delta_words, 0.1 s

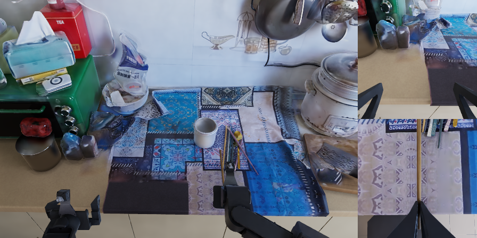R 160 823 450, 0 88 47, 100 1 -3, 4. L -294 761 410, 3 35 94, 100 -3 -2, 100. Camera 872, 0 71 70, 100 -1 0

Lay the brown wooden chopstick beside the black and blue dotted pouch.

R left 52 up 8 near 21 tipaway 1 ccw 2 tipleft 1 close 4 L left 26 up 10 near 20 tipleft 1 close 1
